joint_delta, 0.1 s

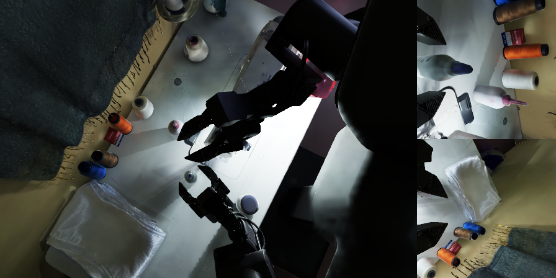R joints 2 -20 42 -154 -30 83 -20, 264 77 349, 49 57 -65, 76 -64 1, 36. L joints 14 37 -54 -85 28 -16 26, 253 120 54, 75 -28 -59, -34 -94 1, 68. Camera 179 149 1000, 8 -16 -98, -88 -47 0

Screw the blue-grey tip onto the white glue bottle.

R500500500500500500500499 L530535498452498497522499
